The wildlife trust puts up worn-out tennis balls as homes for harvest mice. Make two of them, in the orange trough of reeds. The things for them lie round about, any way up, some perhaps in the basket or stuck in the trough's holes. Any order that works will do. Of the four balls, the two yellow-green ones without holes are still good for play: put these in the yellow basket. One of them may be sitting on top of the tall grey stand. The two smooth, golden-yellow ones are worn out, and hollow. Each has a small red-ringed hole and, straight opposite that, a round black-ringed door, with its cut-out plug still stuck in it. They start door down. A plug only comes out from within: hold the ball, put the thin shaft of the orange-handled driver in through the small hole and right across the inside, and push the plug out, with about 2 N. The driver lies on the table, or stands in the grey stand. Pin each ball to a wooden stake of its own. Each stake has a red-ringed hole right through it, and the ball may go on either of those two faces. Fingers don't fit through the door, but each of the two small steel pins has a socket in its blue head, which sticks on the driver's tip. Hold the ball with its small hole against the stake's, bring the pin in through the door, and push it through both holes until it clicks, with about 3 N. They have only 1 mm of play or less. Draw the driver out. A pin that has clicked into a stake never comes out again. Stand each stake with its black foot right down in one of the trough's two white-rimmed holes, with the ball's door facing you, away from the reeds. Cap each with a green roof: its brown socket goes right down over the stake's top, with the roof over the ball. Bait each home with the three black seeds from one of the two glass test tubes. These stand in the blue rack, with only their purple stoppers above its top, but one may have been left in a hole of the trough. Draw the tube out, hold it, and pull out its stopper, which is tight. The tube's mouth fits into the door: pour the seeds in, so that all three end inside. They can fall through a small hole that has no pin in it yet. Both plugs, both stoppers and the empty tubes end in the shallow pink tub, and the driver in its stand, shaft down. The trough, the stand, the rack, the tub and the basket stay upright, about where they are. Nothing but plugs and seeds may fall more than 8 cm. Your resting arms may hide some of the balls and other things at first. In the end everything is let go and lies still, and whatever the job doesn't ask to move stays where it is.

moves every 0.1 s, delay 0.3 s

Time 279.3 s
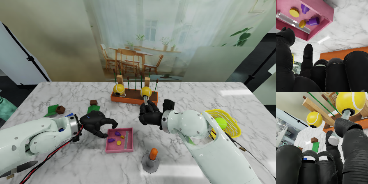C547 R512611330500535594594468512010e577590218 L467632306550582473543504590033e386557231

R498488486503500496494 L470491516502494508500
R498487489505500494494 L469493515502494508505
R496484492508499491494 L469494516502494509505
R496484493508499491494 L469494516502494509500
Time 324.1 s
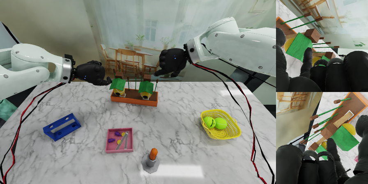C547 R533584355505596527599499484054e595528264 L459585353494561579600507502052e390535250

hold
hold
hold
hold
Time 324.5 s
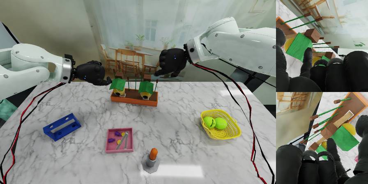C547 R533584355505596527599499484054e595528264 L459585353494561579600507502052e390535250

done
